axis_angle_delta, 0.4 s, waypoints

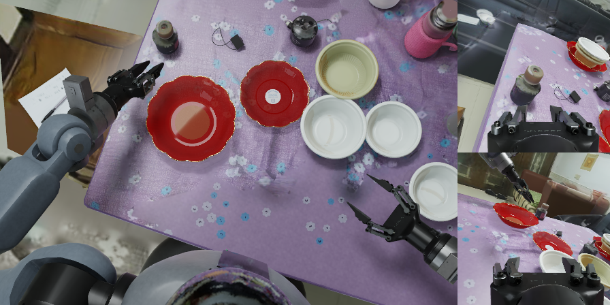R 318 -193 130, 40 85 -34, 89 -27 37, 68. L 458 311 84, 81 -23 -55, 1 -91 40, 37. Camera 119 24 1186, 18 6 -98, 31 -95 0

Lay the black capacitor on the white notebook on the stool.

right position: 0.0 0.0 0.0; gripper: 6.7
left position: 3.5 -5.4 -0.3; rotation: 0.58 -0.24 -0.78 24.3; gripper: 4.4
